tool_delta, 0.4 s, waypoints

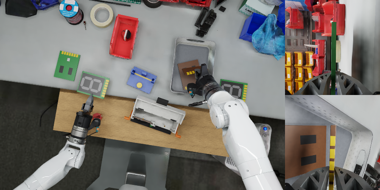R 228 887 151, -14 79 60, -17 -62 77, 4. L -237 965 60, 27 1 96, 0 100 -1, 4. Camera 1004, 0 100 6, 100 0 0

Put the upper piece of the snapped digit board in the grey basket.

R497476540500500500496 L500500500501500500496
